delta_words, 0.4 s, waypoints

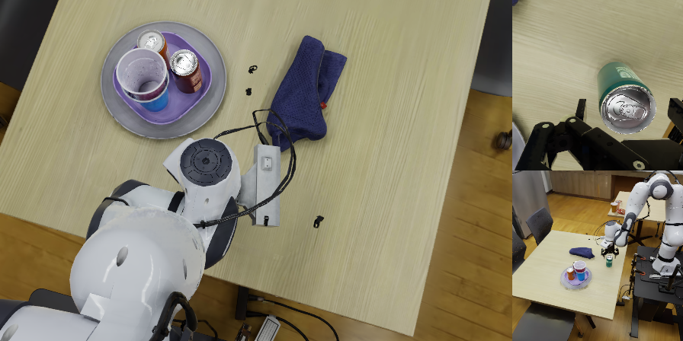R -66 1129 189, 0 100 -1, 0 -1 -100, 88. Camera 1222, 0 97 23, 100 0 0

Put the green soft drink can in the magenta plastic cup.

R right 1 away 1 tipaway 1 close 1
